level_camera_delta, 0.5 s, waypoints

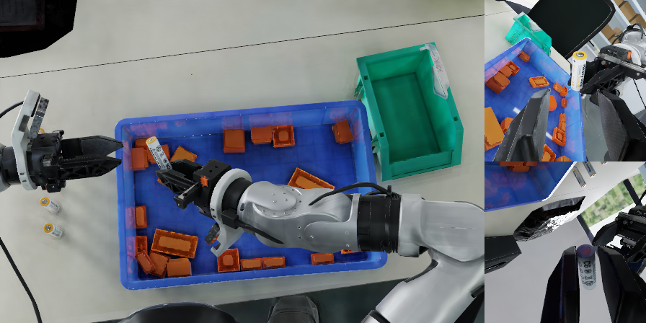R -91 763 193, -78 46 42, -62 -46 -64, 15. L -162 747 212, 99 3 12, 11 -69 -72, 36. Camera 932, 0 97 26, 100 0 0

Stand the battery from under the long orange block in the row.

R500499502501500500485 L504494501502502499501
